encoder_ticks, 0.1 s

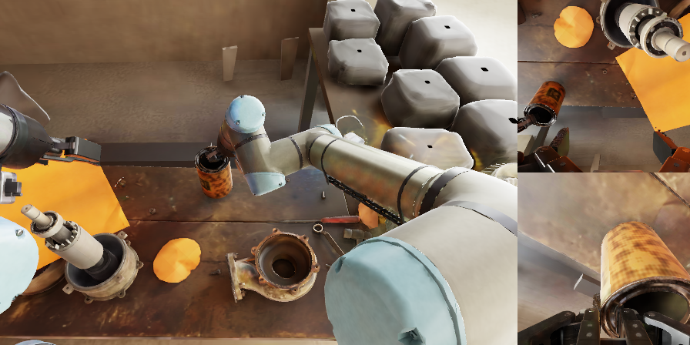R joints 116 -63 95 -150 -87 -6, 596 152 159, 39 27 -88, -55 83 0, 16. L joints 73 -128 113 -102 -81 -15, 364 380 414, 47 3 -88, -3 100 1, 88. Camera 42 38 815, 60 1 -80, 2 -100 0
3364,1327,3128,340,1059,1980,16,2878,595,3335,882,1124,1874,88

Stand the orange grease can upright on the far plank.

3363,1331,3132,334,1059,1980,0,2878,595,3335,882,1124,1874,88
